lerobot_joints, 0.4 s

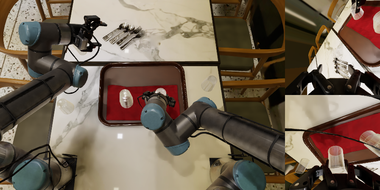R joints 130 -89 136 -158 -119 51, 343 -87 120, 55 -16 -82, 27 96 -1, 55. L joints 67 -82 120 -176 -114 -83, 573 165 252, 45 -64 -62, -54 35 -76, 87. Camera 25 -6 978, 35 0 -94, 0 -100 0
{"right_j1.pos": 130.1, "right_j2.pos": -88.6, "right_j3.pos": 135.7, "right_j4.pos": -158.2, "right_j5.pos": -118.7, "right_j6.pos": 50.7, "right_grip.pos": 62, "left_j1.pos": 67.2, "left_j2.pos": -82.0, "left_j3.pos": 120.4, "left_j4.pos": -175.6, "left_j5.pos": -114.4, "left_j6.pos": -82.8, "left_grip.pos": 99}

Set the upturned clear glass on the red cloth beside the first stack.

{"right_j1.pos": 130.1, "right_j2.pos": -88.6, "right_j3.pos": 135.7, "right_j4.pos": -158.2, "right_j5.pos": -118.6, "right_j6.pos": 50.7, "right_grip.pos": 16, "left_j1.pos": 64.5, "left_j2.pos": -76.9, "left_j3.pos": 121.3, "left_j4.pos": -169.0, "left_j5.pos": -84.1, "left_j6.pos": -51.0, "left_grip.pos": 100}
